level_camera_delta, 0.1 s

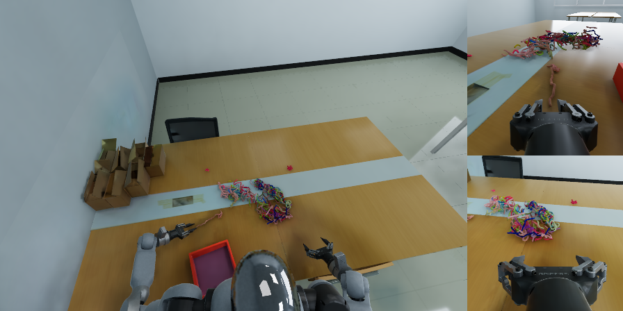R 391 1135 358, -22 59 78, 96 -2 29, 102. L -286 1283 498, 73 47 50, 57 0 -82, 31. Camera 1308, -2 76 65, 100 3 0

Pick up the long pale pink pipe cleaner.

L504503504500501500499
